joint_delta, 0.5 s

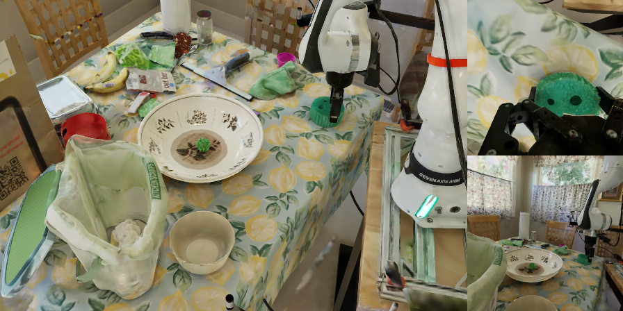R joints -31 19 -14 -155 33 173 -79, 223 -303 21, -3 -1 -100, -2 100 -1, 87. Camera 278 833 977, 14 -68 -72, -98 -22 1

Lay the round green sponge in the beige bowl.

R504500492501497493502501
